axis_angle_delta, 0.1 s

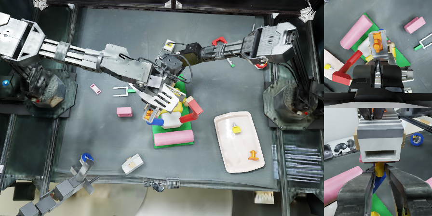R -83 55 109, -90 42 -14, 42 91 0, 11. L -75 47 193, 2 -13 -99, 55 83 -10, 0. Camera -292 25 909, 28 0 -96, 5 -100 1

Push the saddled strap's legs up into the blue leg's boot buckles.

right position: -0.1 0.0 0.5; rotation: -0.78 0.34 0.53 0.3; gripper: 0.0
left position: 0.0 0.6 -1.2; rotation: 1.00 -0.07 0.05 2.2
